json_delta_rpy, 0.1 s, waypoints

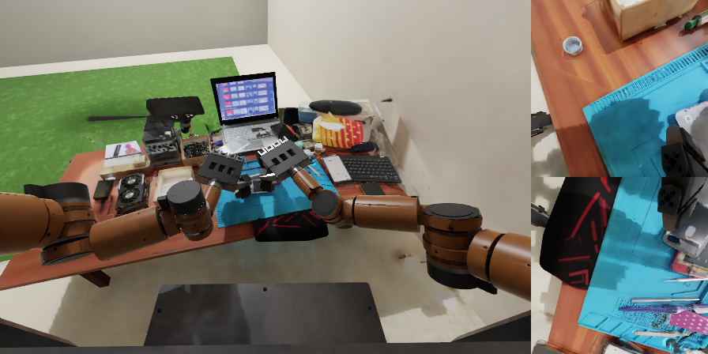R 695 -28 60, 3 1 -100, -99 15 -3, 89, tips -94 -64 157, -131 -157 152, -107 -178 151, -37 -90 43, -19 -109 35. L 674 113 39, 3 0 -100, 89 45 3, 88, tips -94 66 155, -131 159 151, -106 177 150, -37 90 42, -18 109 35. Base. Camera 95 -1 711, 68 0 -73, -1 -100 0

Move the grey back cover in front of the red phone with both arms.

{"right": {"position": {"x": 0.3, "y": -0.8, "z": 0.1}, "rotation": {"roll": 0.7, "pitch": -0.3, "yaw": 0.4}, "thumb": {"thumb_x": 0.1, "thumb_y": 0.2, "thumb_z": 0.1}, "index": {"index_x": 0.2, "index_y": 0.3, "index_z": 0.0}, "middle": {"middle_x": 0.5, "middle_y": 0.6, "middle_z": 0.2}, "ring": {"ring_x": -0.5, "ring_y": -0.4, "ring_z": -0.8}, "little": {"little_x": -0.2, "little_y": -0.1, "little_z": -0.5}}, "left": {"position": {"x": 0.1, "y": 1.3, "z": -0.7}, "rotation": {"roll": 0.0, "pitch": -0.1, "yaw": -0.1}, "thumb": {"thumb_x": 0.1, "thumb_y": 0.1, "thumb_z": -0.1}, "index": {"index_x": 0.1, "index_y": -0.1, "index_z": 0.0}, "middle": {"middle_x": 0.1, "middle_y": -0.1, "middle_z": 0.0}, "ring": {"ring_x": -0.5, "ring_y": 0.5, "ring_z": -0.7}, "little": {"little_x": -0.5, "little_y": 0.4, "little_z": -0.7}}, "base": {"forward": -0.1, "left": 0.2, "turn_left": 0.0}}
